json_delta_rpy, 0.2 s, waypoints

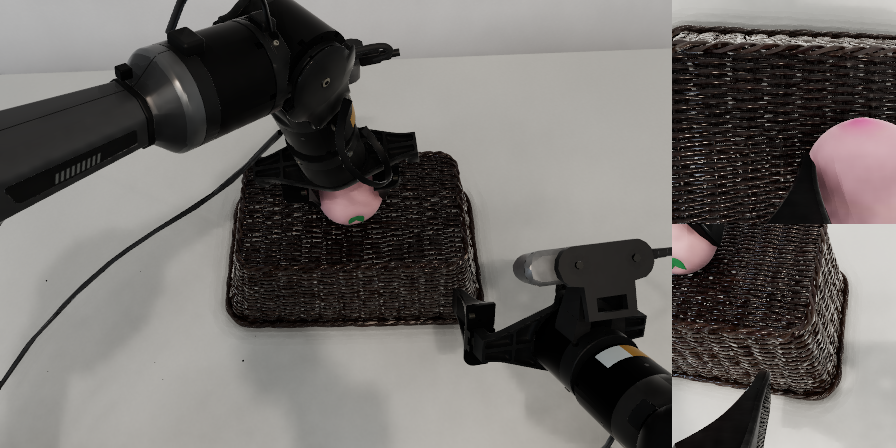R 209 -154 112, 73 24 -64, 17 -97 -17, 100. L 318 -6 134, 18 -17 -97, 2 -98 18, 55. Camera 7 -10 606, 50 4 -87, -2 -100 -5

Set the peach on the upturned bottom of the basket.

{"right": {"position": {"x": 0.0, "y": 0.3, "z": 0.2}}, "left": {"position": {"x": 1.3, "y": 1.5, "z": -4.1}, "rotation": {"roll": 0.4, "pitch": -0.2, "yaw": -0.2}, "grip": 0.49}}
